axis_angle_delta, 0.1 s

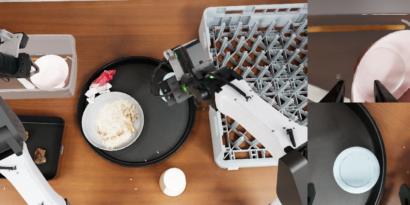R 383 -33 116, 43 24 -87, 50 -87 0, 89. L 460 411 57, 31 -28 -91, -8 -96 27, 31. Camera 24 43 888, 36 -1 -93, -2 -100 0

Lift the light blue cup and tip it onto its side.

right position: 0.6 0.3 -1.6; rotation: -0.54 0.79 0.29 0.7; gripper: 8.8
left rotation: 0.89 -0.42 -0.17 0.1; gripper: 3.2
